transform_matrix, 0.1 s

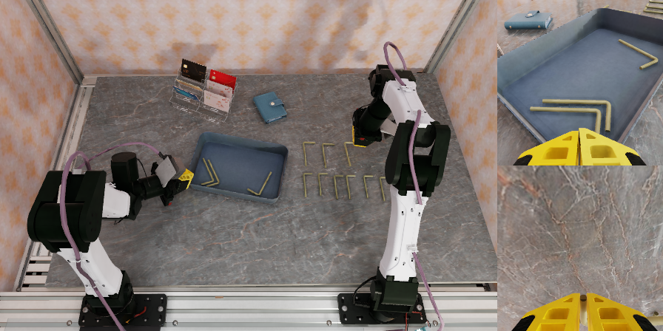R 455 -308 43, -4 18 -98, -100 6 5, 4. L 335 169 55, 47 -81 -36, -87 -49 -6, 0. Camera -149 9 952, 50 0 -87, -1 -100 0
right matrix: -0.067 -0.997 -0.039 0.455 -0.982 0.059 0.179 -0.308 -0.177 0.050 -0.983 0.043; gripper: 0.004
left matrix: 0.124 -0.872 0.473 0.335 -0.338 -0.485 -0.806 0.169 0.933 -0.060 -0.356 0.055; gripper: 0.000

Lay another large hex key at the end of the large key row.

right matrix: -0.092 -0.995 0.038 0.465 -0.977 0.098 0.187 -0.306 -0.190 -0.020 -0.982 0.039; gripper: 0.000
left matrix: 0.214 -0.862 0.460 0.327 -0.353 -0.508 -0.786 0.173 0.911 0.006 -0.412 0.037
